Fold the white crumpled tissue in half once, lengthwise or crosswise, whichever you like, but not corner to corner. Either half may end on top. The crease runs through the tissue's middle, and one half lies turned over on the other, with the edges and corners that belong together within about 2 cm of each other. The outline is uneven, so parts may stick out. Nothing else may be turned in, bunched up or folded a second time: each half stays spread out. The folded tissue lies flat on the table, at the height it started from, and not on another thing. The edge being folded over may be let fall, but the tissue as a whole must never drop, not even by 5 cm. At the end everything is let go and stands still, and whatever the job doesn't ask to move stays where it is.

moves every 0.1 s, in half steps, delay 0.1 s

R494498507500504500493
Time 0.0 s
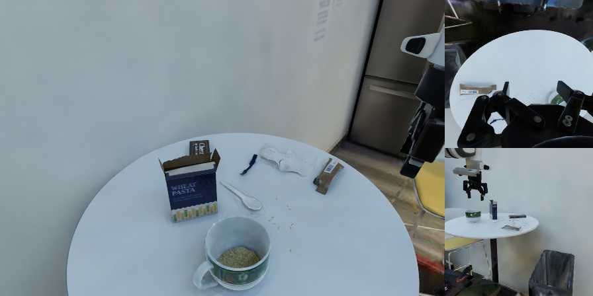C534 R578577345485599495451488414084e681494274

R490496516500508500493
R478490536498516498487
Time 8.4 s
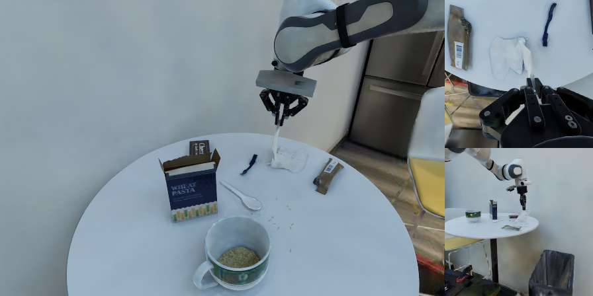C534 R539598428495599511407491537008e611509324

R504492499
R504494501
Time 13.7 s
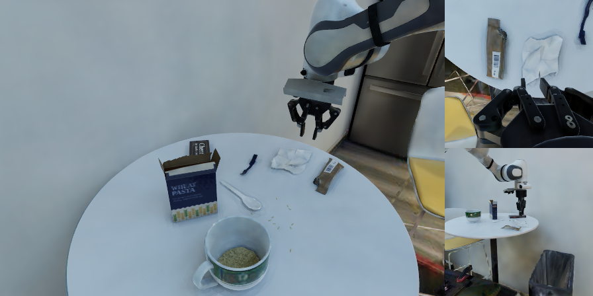C534 R559603419498600501413498549029e620502319

R519462490499502494500
R519474490499502494500
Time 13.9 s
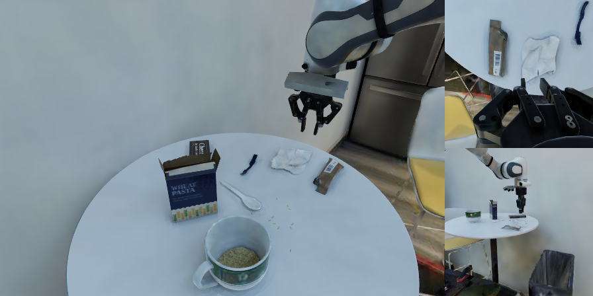C534 R559600419498600501413498549029e621501319

R519478490499502494500
R518478492499504494500
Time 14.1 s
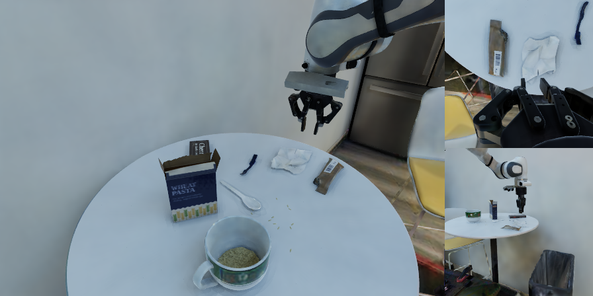C534 R559600418498600501413498549029e621501319

R518478492499504494500
R514478491499504494500
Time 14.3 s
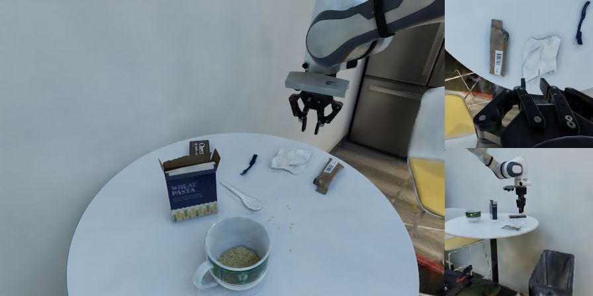C534 R559599418499600500413499549029e621501319

R508482492
R503488495
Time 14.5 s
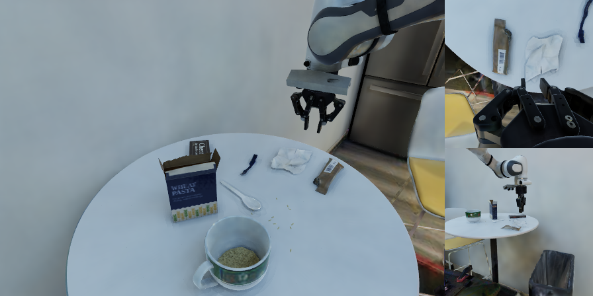C534 R561598418500600500413500549029e621501318

R499496496
hold
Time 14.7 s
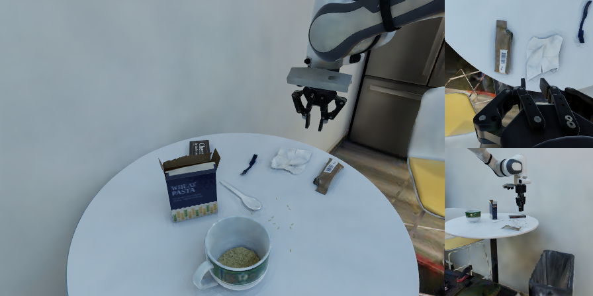C534 R561596417501600500413501550029e622500318

R500504500
R500504502
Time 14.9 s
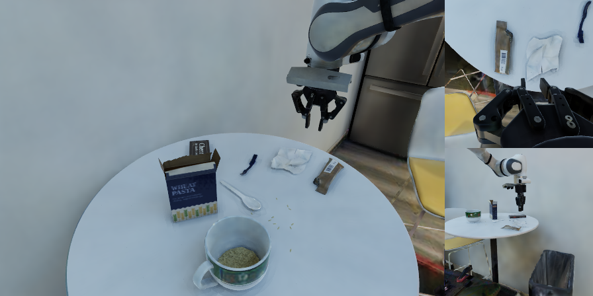C534 R561596417501600500414501550029e622500317

R500504502
R500504502
R500504502
R500504502
R500504502
R500504502
hold
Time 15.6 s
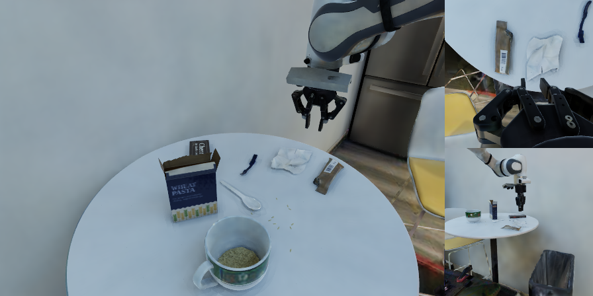C534 R561596417501600500414501550029e622500317

hold
hold
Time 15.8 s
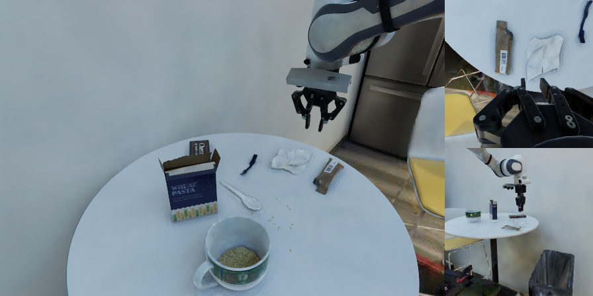C534 R561597417501600500414501550029e622500317

hold
hold
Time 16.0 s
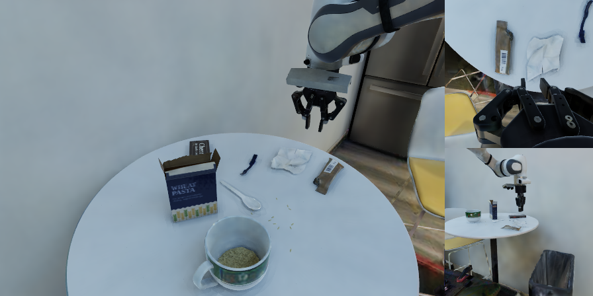C534 R561597417501600500414501550029e622500318

hold
hold
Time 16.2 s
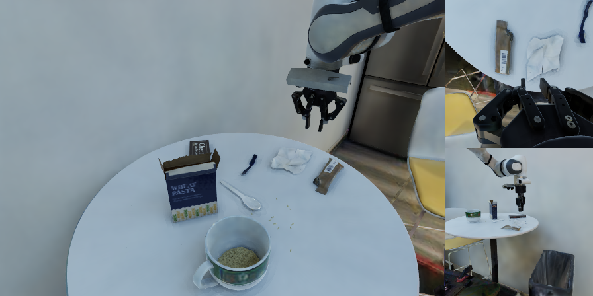C534 R561597417501600500414501550029e622500318

hold
hold
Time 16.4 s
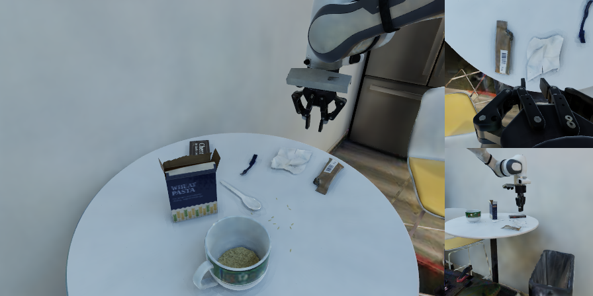C534 R561597417501600500414501550029e622500318

hold
hold
